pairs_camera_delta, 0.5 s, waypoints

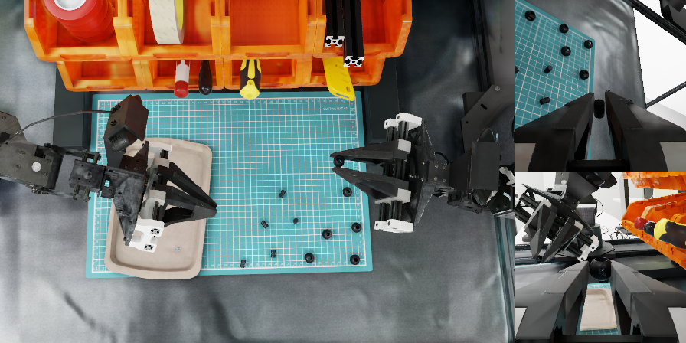R 113 -12 637, -95 -19 -23, 14 -97 20, 14. L -64 46 654, 92 24 30, 6 67 -74, 5. Camera 800, 3 -18 -98

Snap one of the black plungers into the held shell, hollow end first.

R: position x=-82 y=+23 z=+25 rotation rx=-2.0 ry=-1.8 rz=+0.9 grip=-14 | L: position x=-2 y=-25 z=-8 rotation rx=+12.8 ry=+9.7 rz=-0.8 grip=-5
